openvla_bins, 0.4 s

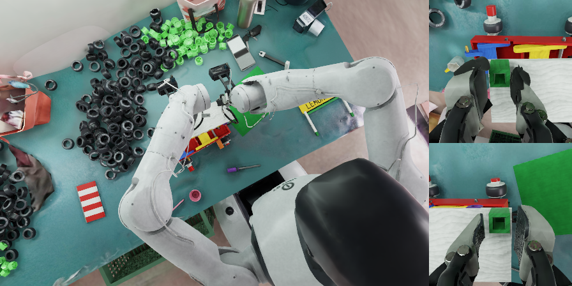R 33 -168 1066, -33 -12 94, 88 -40 26, 31. L -128 -94 1017, -24 8 97, 88 -40 25, 20. Camera 1265, 0 -4 -100

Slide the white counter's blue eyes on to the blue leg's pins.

134 130 111 128 128 128 68 128 128 128 128 128 128 0
